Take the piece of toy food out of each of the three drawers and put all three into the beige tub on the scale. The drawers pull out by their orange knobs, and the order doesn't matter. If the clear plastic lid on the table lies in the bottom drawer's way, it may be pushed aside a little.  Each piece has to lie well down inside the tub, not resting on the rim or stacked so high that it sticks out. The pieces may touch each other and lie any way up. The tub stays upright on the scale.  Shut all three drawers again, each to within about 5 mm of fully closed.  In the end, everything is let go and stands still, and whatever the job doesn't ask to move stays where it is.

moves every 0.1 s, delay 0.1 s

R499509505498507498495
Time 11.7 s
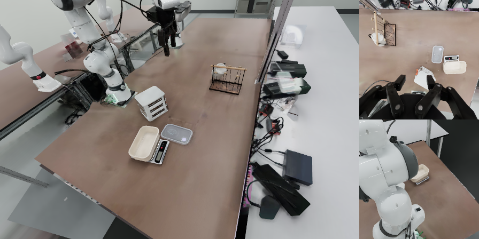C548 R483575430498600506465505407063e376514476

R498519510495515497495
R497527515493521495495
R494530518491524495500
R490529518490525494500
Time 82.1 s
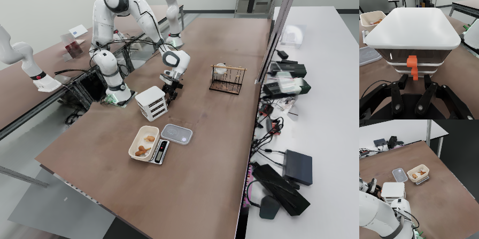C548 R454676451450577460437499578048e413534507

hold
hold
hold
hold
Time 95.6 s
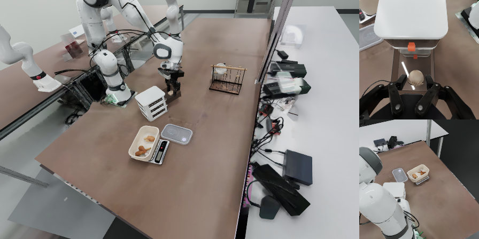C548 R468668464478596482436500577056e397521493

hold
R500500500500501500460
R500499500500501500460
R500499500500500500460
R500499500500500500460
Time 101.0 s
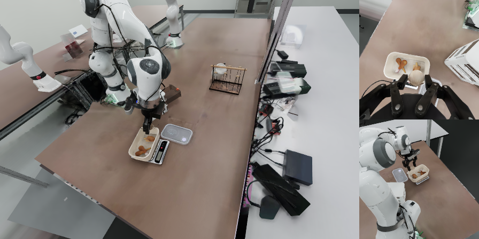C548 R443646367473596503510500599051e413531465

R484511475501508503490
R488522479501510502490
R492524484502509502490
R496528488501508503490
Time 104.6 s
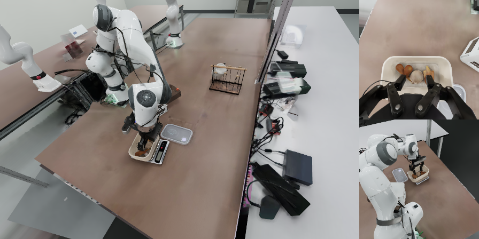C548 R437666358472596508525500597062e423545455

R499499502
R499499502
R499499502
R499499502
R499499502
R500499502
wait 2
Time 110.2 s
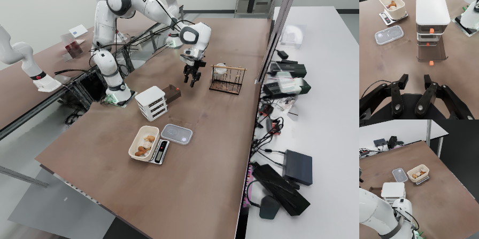C548 R500654471466591476439498579048e417537505

R490517519495498503500
R483520518495499503500
R477523521496499503500
R482519515496499502500
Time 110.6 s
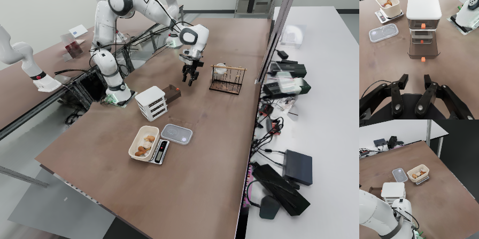C548 R495658479463589474438498579048e417538508

R477517501495498503500
R472514488494498503500
R477511483495499503500
R475507475495499503500
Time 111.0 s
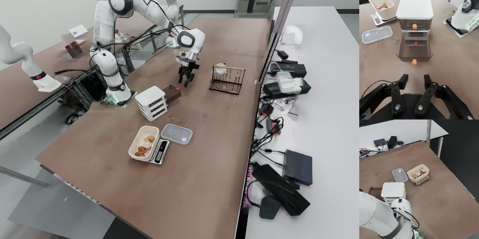C548 R486663480458586470438497579048e415537510

R475503469494498503500
R481500472495498502500
R478500471495498502500
R475500470494498503500
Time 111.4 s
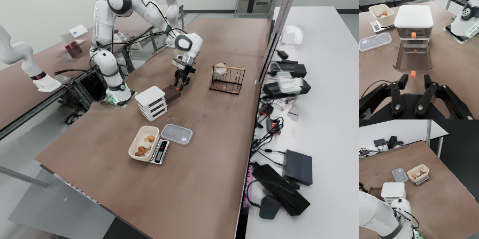C548 R478663473454582467439497579048e414536509

R479501474495498502500
R476501472495498502500
R474501469495498503500
R479500473495498502500e493495501
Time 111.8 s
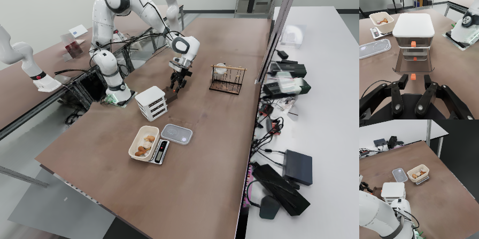C548 R470664466449578464439497579048e412534508

R478500473497498500500e490492498
R480500474498497499500
R480500474499497499500
R486499480499497499500
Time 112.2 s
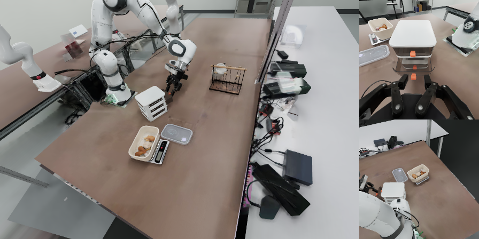C548 R462664459448576462440499580048e410532507

R489499483500497498500
R492499485500496498500
R493499485500496498500
R495499486500497498500
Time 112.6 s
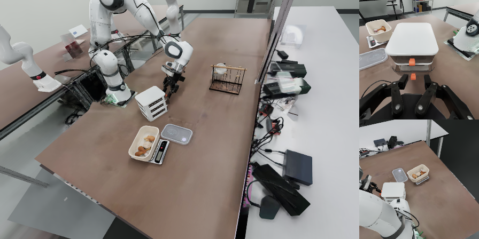C548 R457664456448576462439498580048e408530506

R496499487500497498500
R498499487499497498500
R498499487499497498500
R499499487499497498500
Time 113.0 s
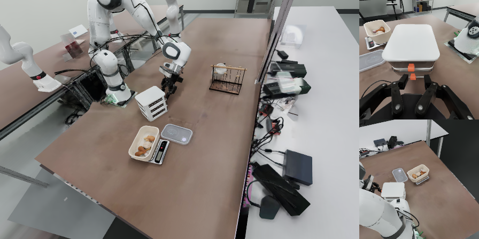C548 R454664454448576462439498579048e406528504

R500499488499497498500
R503499490499497498500
R505498492499497498500
R506498493499497498500
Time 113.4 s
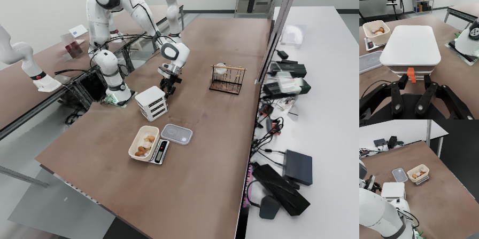C548 R453664452448576462439498579048e405528503

R507498493499498498500
R507499492499498498500
R506499494
R504499496
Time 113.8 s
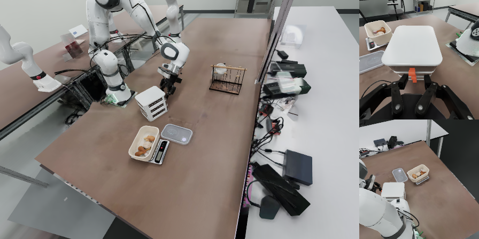C548 R454664451449577461438499579048e405527503

R503500498
hold
hold
hold
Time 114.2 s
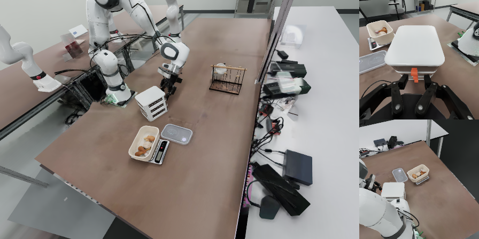C548 R454664451450577461438499578048e405527503

hold
R508490506500500500505
R515480513500500500505
R523470518500500500514
R526463522499500501510
R526460523499501502509
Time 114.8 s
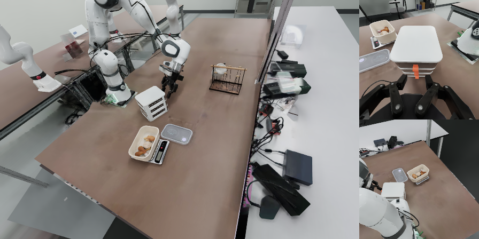C548 R460659454452578461437500577061e404526502

R525460523
R517471517499502502500
R509482512499502502500
R502491508499502503500
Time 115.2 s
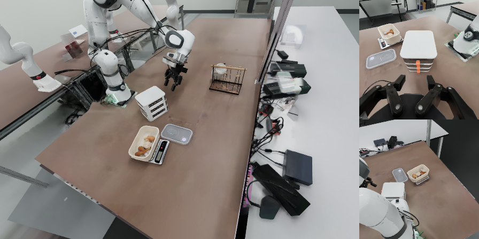C548 R466650458453579460436501577063e402526502

R498495507499502503500
R498496506499502503500
R498496507499502503500
R499497506
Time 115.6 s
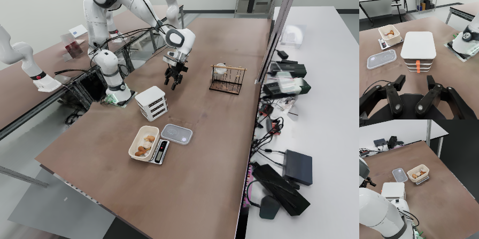C548 R466649459451578460437500577063e402526502

R501499505
R501501503
R501503501
R501503500
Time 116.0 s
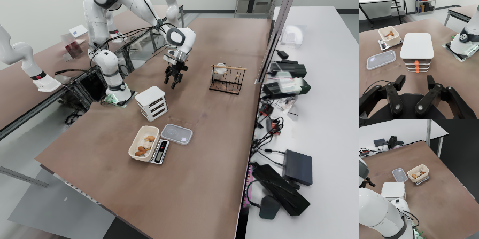C548 R466648460450577460437500578063e403526503

R500503499
hold
hold
hold
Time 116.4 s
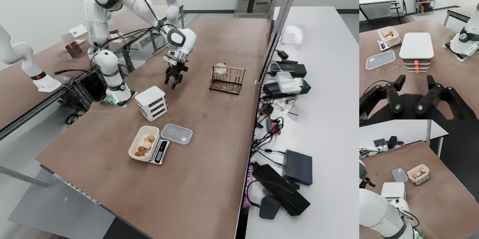C548 R466649460450576460438500578063e403527504

hold
hold
hold
hold
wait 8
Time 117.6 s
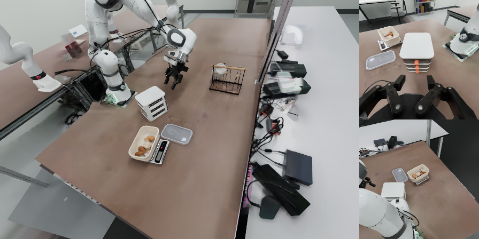C548 R466649460449576460438500578063e403527504

hold
hold
hold
hold
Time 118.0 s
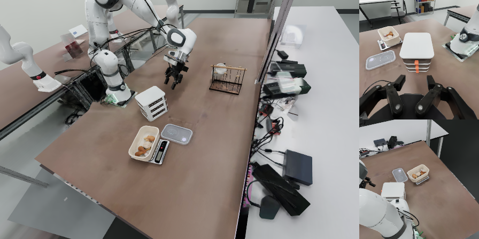C548 R466649460449577460438500578063e403527504

done
